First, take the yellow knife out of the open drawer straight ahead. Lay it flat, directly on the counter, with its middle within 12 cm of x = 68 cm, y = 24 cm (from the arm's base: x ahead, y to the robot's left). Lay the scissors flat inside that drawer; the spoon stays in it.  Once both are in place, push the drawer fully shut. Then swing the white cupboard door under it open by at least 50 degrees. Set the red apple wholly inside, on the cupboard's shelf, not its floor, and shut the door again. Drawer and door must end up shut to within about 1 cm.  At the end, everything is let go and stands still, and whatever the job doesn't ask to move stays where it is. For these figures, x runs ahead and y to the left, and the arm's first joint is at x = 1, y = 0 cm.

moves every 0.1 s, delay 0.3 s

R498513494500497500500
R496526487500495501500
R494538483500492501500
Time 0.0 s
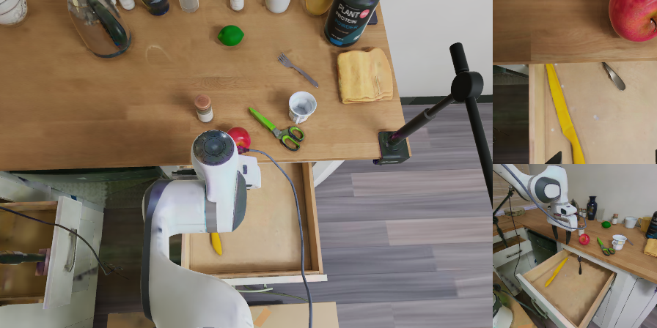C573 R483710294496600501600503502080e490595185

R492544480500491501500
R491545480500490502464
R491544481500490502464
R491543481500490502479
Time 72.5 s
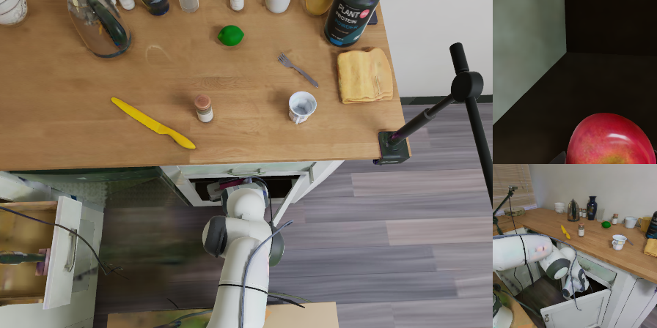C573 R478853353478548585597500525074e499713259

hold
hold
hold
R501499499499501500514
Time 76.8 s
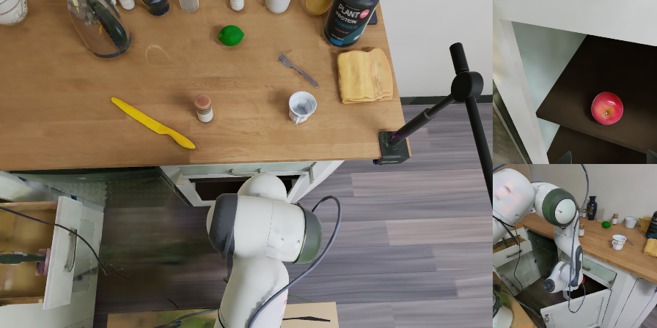C573 R487807302477572565593497537045e509646259

R541455477498505503488
R536464480498504503500
R535471480498503503500
R537478480497502502500
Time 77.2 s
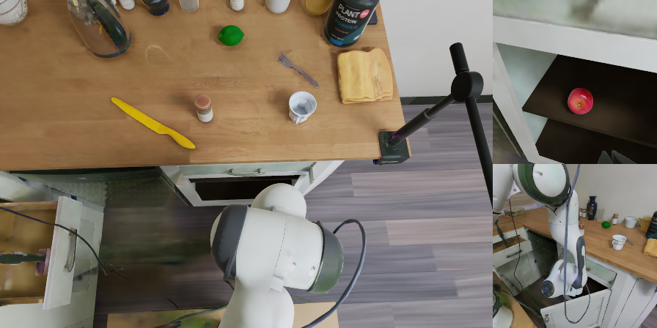C573 R504793293481574565595497531000e512631250

R539483480497501502500
R541489480497500502500
R542494481498500502500
R543497481498500502500
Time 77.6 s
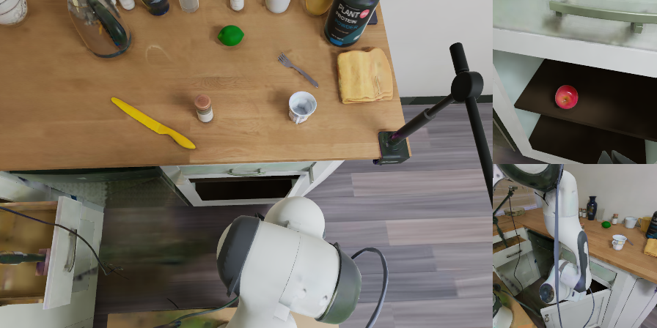C573 R515787286483575564596497529000e515624244

R543499481498501502500
R541504483498501503500
R541509486498500503500
R531523492e518524512
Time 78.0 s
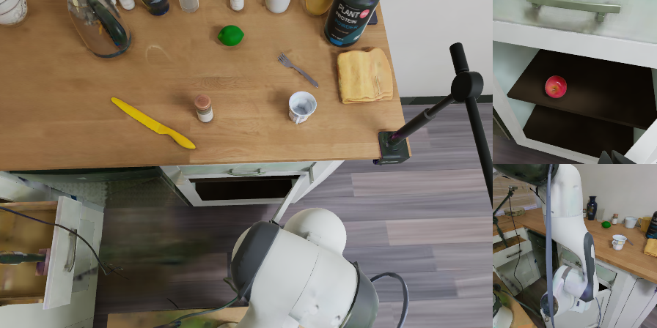C573 R528786278483576563596497529000e520622240

R522537497e519537522
R508549502499500503500
R499557505499499503500
R488548512
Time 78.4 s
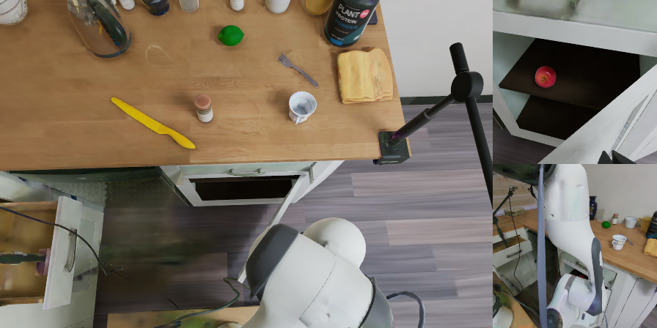C573 R539787273485576563596497528000e525625239

R480537518501500502500
R473524524
R469515527503500501500
R467509531504501501500
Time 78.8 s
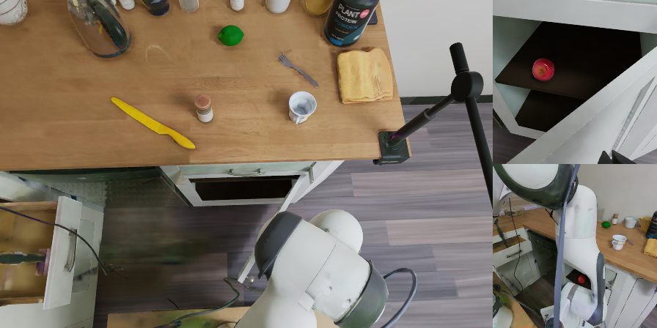C573 R536799274483576562596500527000e527634245

R461507535505501502500
R459506539505502502500
R460506541505502502500
R463506543506503502500
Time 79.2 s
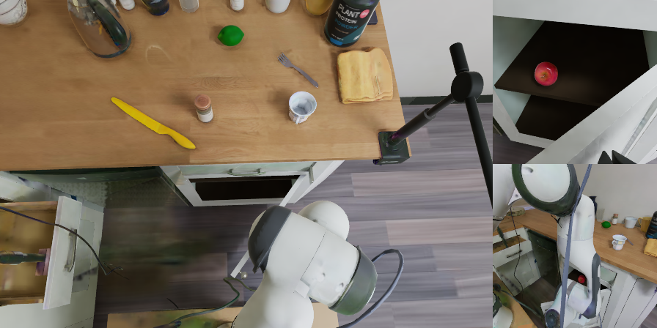C573 R528801281484575565597499524000e524637249

R465507544506503502500
R469508545506503502500
R472509546506503502500
R475509549506503502500
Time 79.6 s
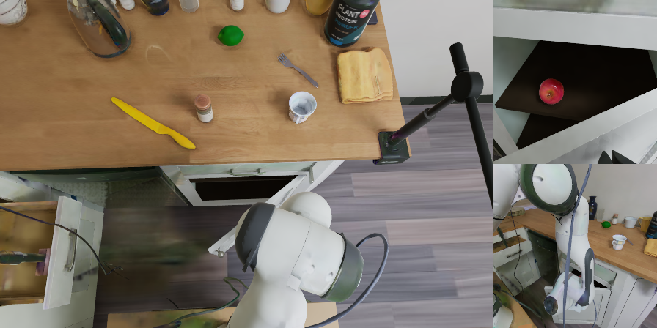C573 R517800292486571569598499520000e520638252

R478509550506503502500e487520515
R484509538504502502500e491517512
R487509537504502501500
R490509534503502502500
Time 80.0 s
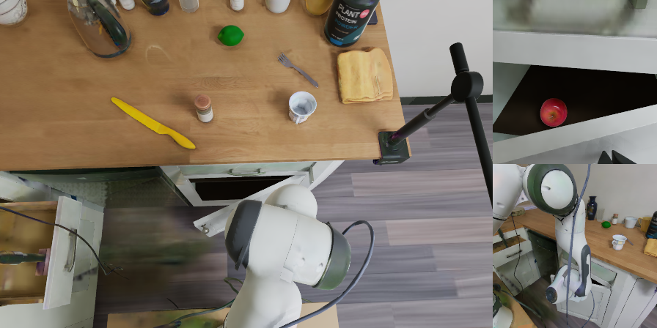C573 R510800304488567573599499516000e516640255

R491510532503503502500
R493510526502502502500
R493511523501502502500
R493510521
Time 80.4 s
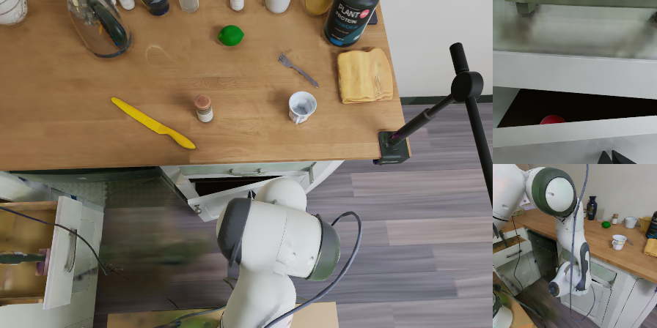C573 R507800313490564576599498515000e513642257

R494510519500501502500
R494510518e507514504
R494510517500501502500e508514504
R494510516
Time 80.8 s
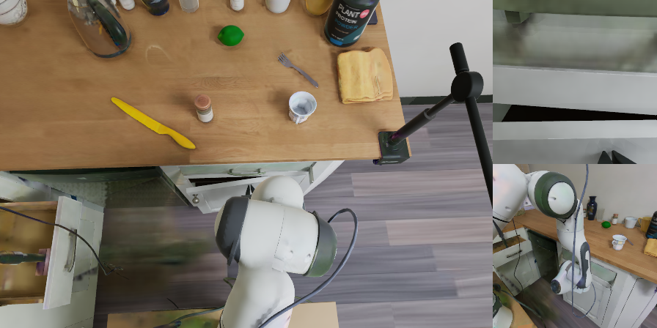C573 R506800318491562578599498513000e512643258

R495510516
R496510514500501501500
R497509511
R498509508
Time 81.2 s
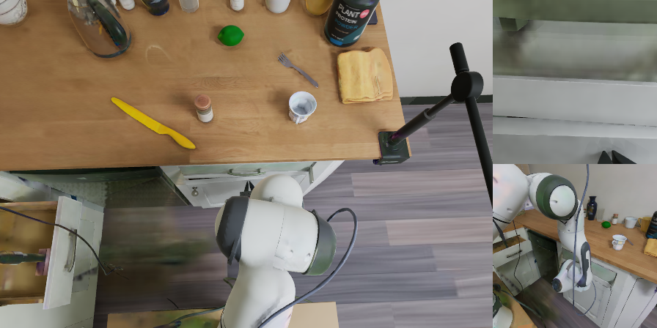C573 R505800321491561578599499512000e512644258

R499509506
R499509505
R499509505
R499508505
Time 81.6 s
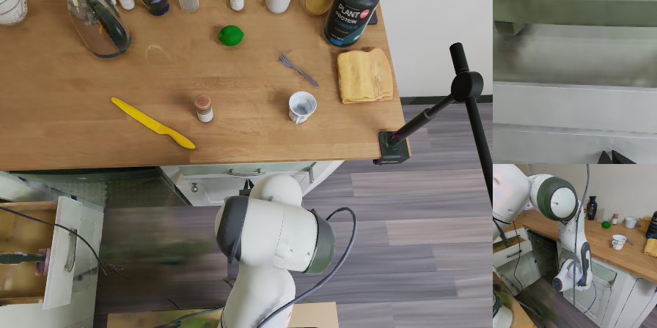C573 R504800323491561579599499512000e512645259

R499506504
R500504503
R500501502
R500499502
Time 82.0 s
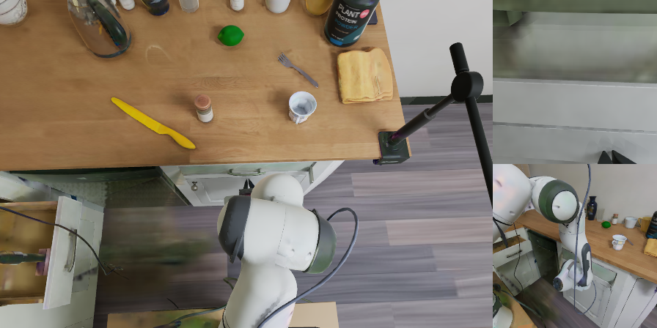C573 R504802324491562578599500512000e513647259

R499498502
R499497502
R499497502
R499497502
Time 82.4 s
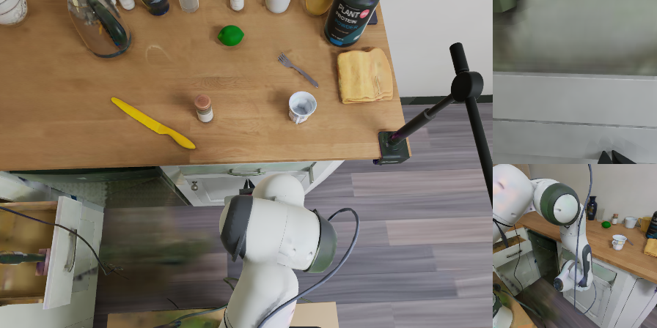C573 R504803324491562578599500511000e514647259

R499497502
R499497502
R499497502
R499497502
R498484484500500500540
R497471466500500500540
R498458448501500500540
R500450434500500500540
R502459443500501500534
R502470459500501500517
R501481474
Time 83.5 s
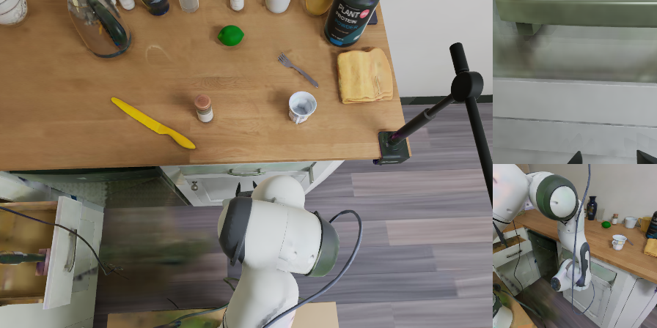C573 R502797316490562578599500512063e513641256

R499489483
R499494486
R500496487
R501497488
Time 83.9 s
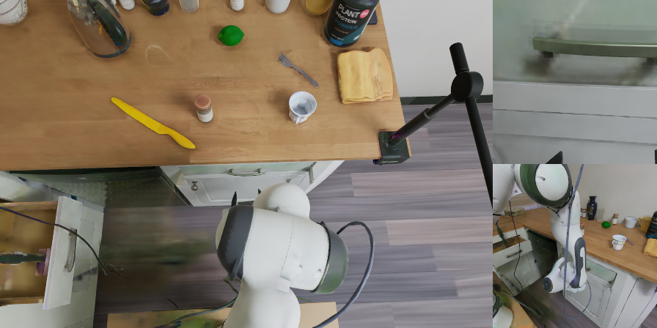C573 R503790309491562578599499512079e513633252

R502497492
R502497496
R501498500
hold
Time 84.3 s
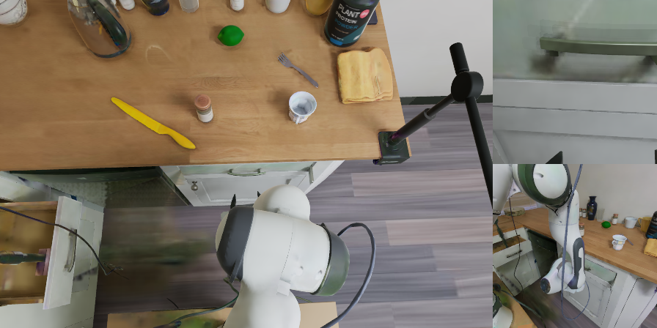C573 R502790306491562578599500511079e513632251

hold
hold
hold
hold
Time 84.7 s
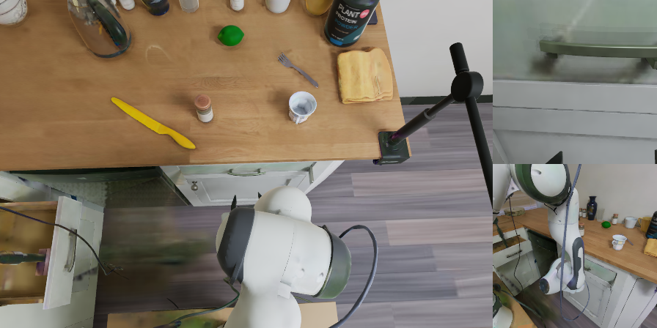C573 R503788306491562578599500511079e514632250

hold
hold
hold
hold
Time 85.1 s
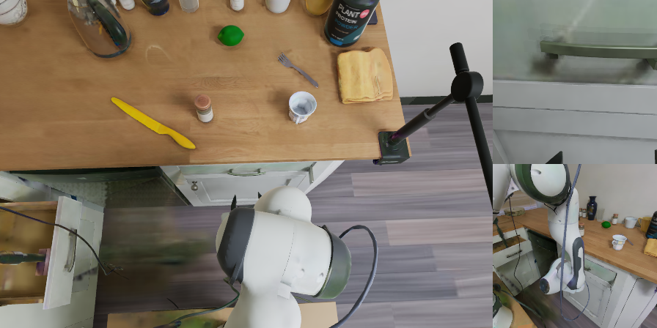C573 R503788306491562578599500511079e514632250

hold
hold
hold
hold
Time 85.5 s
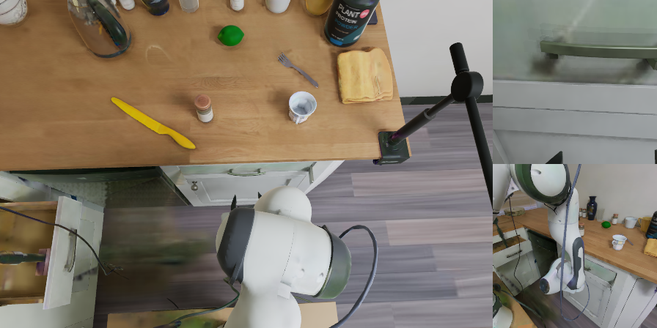C573 R503788306491562578599500511079e514632250

hold
hold
hold
R499502500
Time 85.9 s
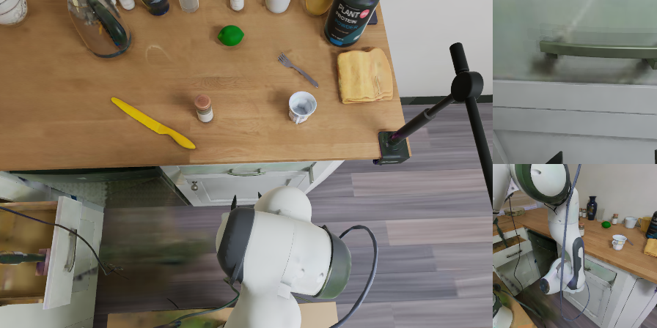C573 R503788306491562578599500511079e514632250

R500502499
R500502499
done
